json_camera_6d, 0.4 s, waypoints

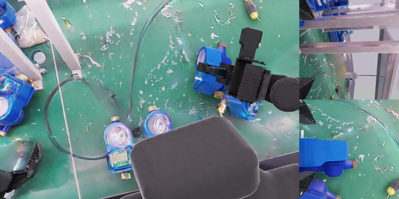R 200 -88 1109, -19 -19 96, 95 20 23, 91. L -327 77 949, 32 -90 30, 95 31 -6, 108. Camera 1176, 0 -24 -97
{"right": {"position": [0.200, -0.088, 1.109], "rotation": [0.237, -0.960, -0.147, 0.952, 0.200, 0.231], "gripper": 0.091}, "left": {"position": [-0.327, 0.077, 0.949], "rotation": [0.033, -0.300, -0.953, 0.948, 0.311, -0.065], "gripper": 0.108}}

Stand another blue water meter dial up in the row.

{"right": {"position": [0.192, -0.094, 1.144], "rotation": [0.238, -0.961, -0.144, 0.952, 0.201, 0.230], "gripper": 0.088}, "left": {"position": [-0.327, 0.077, 0.949], "rotation": [0.033, -0.301, -0.953, 0.949, 0.310, -0.065], "gripper": 0.108}}
